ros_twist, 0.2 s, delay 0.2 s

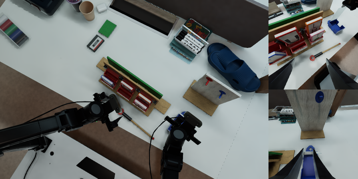R 424 -248 142, 83 -15 -54, -17 -98 0, 24. L 309 54 142, 57 -42 -71, -60 -80 0, 84. Camera 248 -73 1126, 17 10 -98, 48 -87 0

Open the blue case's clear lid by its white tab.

right_twist: {linear: {x: 0.073, y: -0.010, z: -0.002}, angular: {x: 0.08, y: 0.69, z: 0.00}}
right_gripper: {position: 0.011}
left_twist: {linear: {x: 0.000, y: 0.000, z: 0.000}, angular: {x: 0.00, y: 0.00, z: 0.00}}
left_gripper: {position: 0.085}
